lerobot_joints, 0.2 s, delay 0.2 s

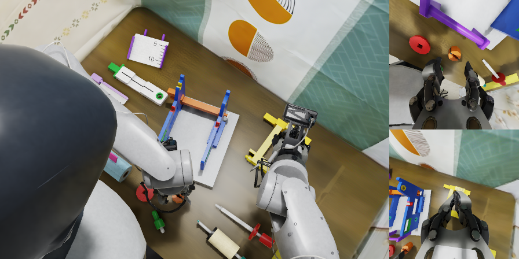R joints -25 -22 11 -114 -12 33 20, 513 -231 201, 79 21 -58, 26 -97 0, 0. L joints 17 -85 11 -97 -140 42 73, 241 -59 70, 0 -3 -100, 66 -75 2, 50. Camera 113 -203 1105, 28 19 -94, 55 -83 0
{"right_j1.pos": -25.1, "right_j2.pos": -22.3, "right_j3.pos": 10.9, "right_j4.pos": -114.4, "right_j5.pos": -12.4, "right_j6.pos": 32.6, "right_j7.pos": 19.7, "right_grip.pos": 0, "left_j1.pos": 16.9, "left_j2.pos": -84.5, "left_j3.pos": 10.6, "left_j4.pos": -96.9, "left_j5.pos": -140.2, "left_j6.pos": 42.3, "left_j7.pos": 72.8, "left_grip.pos": 41}

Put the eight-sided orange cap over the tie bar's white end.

{"right_j1.pos": -25.1, "right_j2.pos": -22.3, "right_j3.pos": 10.9, "right_j4.pos": -114.4, "right_j5.pos": -12.4, "right_j6.pos": 32.6, "right_j7.pos": 19.7, "right_grip.pos": 0, "left_j1.pos": 13.2, "left_j2.pos": -87.1, "left_j3.pos": 14.5, "left_j4.pos": -95.2, "left_j5.pos": -141.8, "left_j6.pos": 40.2, "left_j7.pos": 69.9, "left_grip.pos": 42}
